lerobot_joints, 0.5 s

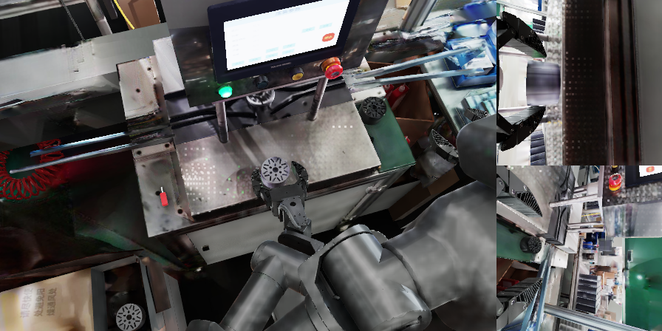R joints 73 -8 -8 -149 -8 -5 6, 263 -232 584, 95 14 -26, 15 -99 1, 105. L joints 17 60 -37 -131 -135 -5 -42, 356 174 452, 85 -18 -50, 20 98 0, 89. Camera 28 394 1423, 35 -15 -93, -40 -92 0
{"right_j1.pos": 73.1, "right_j2.pos": -7.7, "right_j3.pos": -8.0, "right_j4.pos": -148.6, "right_j5.pos": -8.3, "right_j6.pos": -4.6, "right_j7.pos": 5.5, "right_grip.pos": 100, "left_j1.pos": 17.4, "left_j2.pos": 60.0, "left_j3.pos": -37.3, "left_j4.pos": -130.7, "left_j5.pos": -134.6, "left_j6.pos": -4.8, "left_j7.pos": -42.3, "left_grip.pos": 84}

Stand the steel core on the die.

{"right_j1.pos": 73.1, "right_j2.pos": -7.7, "right_j3.pos": -8.0, "right_j4.pos": -148.6, "right_j5.pos": -8.3, "right_j6.pos": -4.6, "right_j7.pos": 5.5, "right_grip.pos": 100, "left_j1.pos": 17.8, "left_j2.pos": 60.9, "left_j3.pos": -36.9, "left_j4.pos": -131.1, "left_j5.pos": -134.7, "left_j6.pos": -4.3, "left_j7.pos": -42.3, "left_grip.pos": 57}
